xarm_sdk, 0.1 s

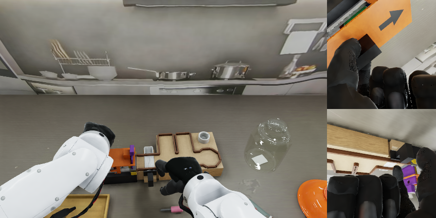R 413 -14 98, -1 55 -83, -100 0 1, 32, tips -22 -130 177, -24 -179 177, -13 -137 112, 2 -131 102, 13 -132 90. L 500 168 99, 1 -1 -100, 99 14 1, 13, tips 7 135 180, 2 165 177, 2 139 117, 13 138 107, 27 128 86. Camera 73 -8 682, 73 0 -68, 1 -100 1
right.set_servo_cartesian([413.3, -14.0, 97.8, 179.5, 33.5, -90.1])
right.set_gripper_position(293)
right.move_thumb(-22.1, -130.3, 176.6)
right.move_index(-24.0, -179.2, 177.4)
right.move_middle(-13.0, -136.6, 112.1)
right.move_ring(1.5, -130.9, 102.4)
right.move_little(12.8, -132.0, 90.2)
left.set_servo_cartesian([500.3, 167.9, 98.6, 179.4, 0.4, 98.2])
left.set_gripper_position(115)
left.move_thumb(7.5, 135.4, 180.3)
left.move_index(2.5, 165.4, 177.3)
left.move_middle(2.1, 139.2, 117.0)
left.move_ring(13.1, 138.1, 106.6)
left.move_little(26.7, 128.3, 86.4)

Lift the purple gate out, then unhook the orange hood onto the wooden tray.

right.set_servo_cartesian([432.8, 1.5, 118.5, 179.3, 42.1, -89.2])
right.set_gripper_position(342)
right.move_thumb(-22.6, -129.8, 176.8)
right.move_index(-24.8, -180.4, 177.8)
left.set_servo_cartesian([500.5, 167.8, 98.7, 179.3, 0.4, 98.2])
left.set_gripper_position(0)
left.move_thumb(7.0, 135.8, 180.4)
left.move_index(2.4, 165.5, 177.4)
